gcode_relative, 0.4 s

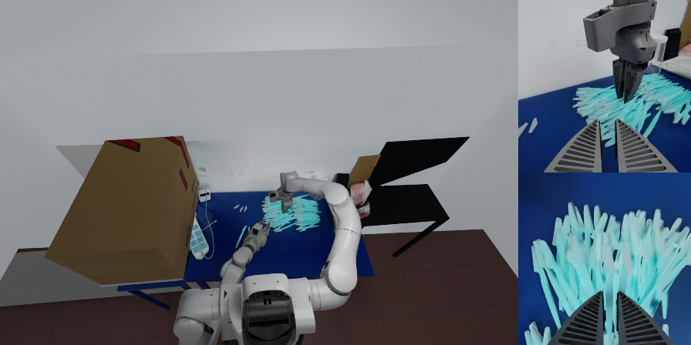R 557 -171 27, 0 0 -100, 100 8 0, 19. L 443 -49 100, 75 -43 -50, -49 -87 0, 20. Camera -129 22 1303, 61 -4 -79, -8 -100 -1

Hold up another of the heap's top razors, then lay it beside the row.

T1 G91 G1 X-0.4 Y0.6 Z0.4 A0.0 B0.0 C-0.1 S19.3
T2 G91 G1 X0.0 Y0.0 Z0.0 A0.0 B0.0 C0.0 S22.2
